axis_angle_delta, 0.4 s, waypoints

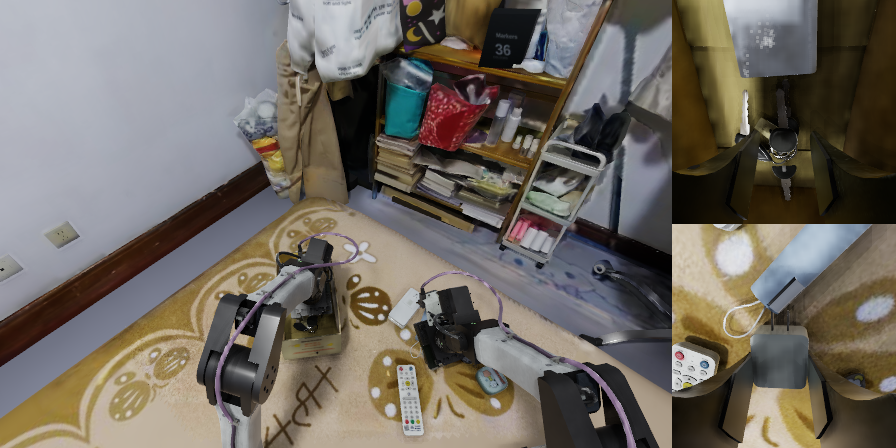R 275 -173 32, 42 15 -90, 32 -95 -1, 47. L 380 129 47, 36 5 -93, 11 -99 -1, 47. Camera -91 64 866, 70 0 -72, -1 -100 -1

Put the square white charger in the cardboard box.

right position: -0.1 0.1 1.5; rotation: 0.14 -0.99 0.09 3.6; gripper: 0.1
left position: 0.0 0.0 2.0; gripper: 4.8
